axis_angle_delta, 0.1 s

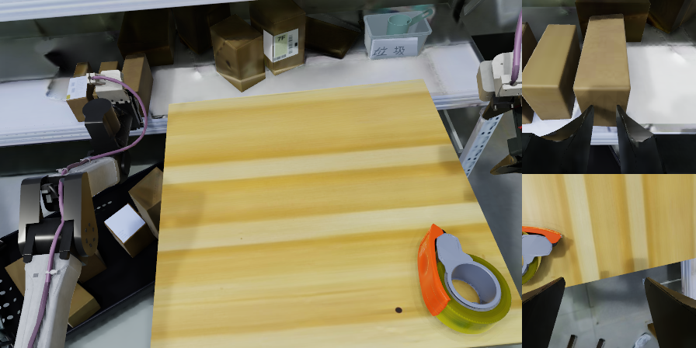R 411 -287 310, 22 63 -75, 97 -3 25, 86. L 741 400 68, 99 10 -7, 10 -100 0, 24. Camera -2 -3 794, 59 8 -81, 5 -100 -6

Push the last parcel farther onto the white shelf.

right position: 0.0 0.0 0.0; rotation: -0.12 0.67 0.73 0.1; gripper: 8.7
left position: 0.8 0.0 -0.3; rotation: -0.08 1.00 -0.01 0.1
